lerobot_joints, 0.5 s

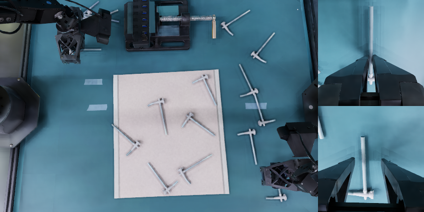R joints 46 -3 50 -1 42 133, -173 -291 25, 0 1 -100, 4 -100 -1, 31. L joints 44 3 43 -1 43 44, 192 262 19, 0 1 -100, -100 1 0, 2. Camera -159 4 784, 22 3 -97, 0 -100 -3
{"right_j1.pos": 45.5, "right_j2.pos": -2.6, "right_j3.pos": 50.2, "right_j4.pos": -1.0, "right_j5.pos": 42.4, "right_j6.pos": 133.5, "right_grip.pos": 45, "left_j1.pos": 43.5, "left_j2.pos": 3.1, "left_j3.pos": 42.9, "left_j4.pos": -1.2, "left_j5.pos": 43.2, "left_j6.pos": 44.4, "left_grip.pos": 3}

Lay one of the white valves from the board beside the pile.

{"right_j1.pos": 45.6, "right_j2.pos": -2.2, "right_j3.pos": 50.3, "right_j4.pos": -1.0, "right_j5.pos": 42.1, "right_j6.pos": 133.5, "right_grip.pos": 43, "left_j1.pos": 43.8, "left_j2.pos": 3.5, "left_j3.pos": 43.1, "left_j4.pos": -0.9, "left_j5.pos": 43.1, "left_j6.pos": 44.1, "left_grip.pos": 0}
